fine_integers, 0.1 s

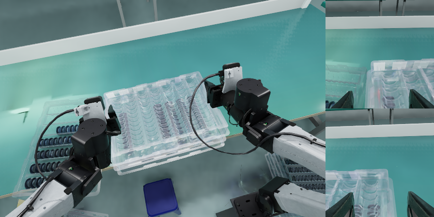R 371 -236 243, 97 5 -23, 5 -100 -3, 55. L 356 147 241, 97 0 -24, 0 -100 0, 54. Camera 2 7 699, 56 -9 -82, -23 -97 -6
37055,-23638,24259,-24262,-254,-19123,5483,35603,14669,24139,24686,-5,19337,5377

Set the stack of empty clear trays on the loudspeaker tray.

37049,-23982,24260,-24730,-307,-19044,5534,36230,15193,24570,24849,75,19400,5494
